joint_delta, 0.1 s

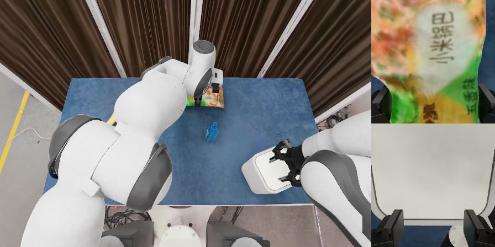R joints 17 -42 -38 -162 -17 119 20, 289 -317 225, -7 20 -98, -93 -37 -1, 50. L joints -31 49 5 -84 -6 133 25, 639 -78 45, 0 -1 -100, -100 7 0, 64. Camera 182 -20 854, 38 0 -93, 1 -100 1

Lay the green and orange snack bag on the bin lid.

R500500500500500500500501 L500492502497503489499499
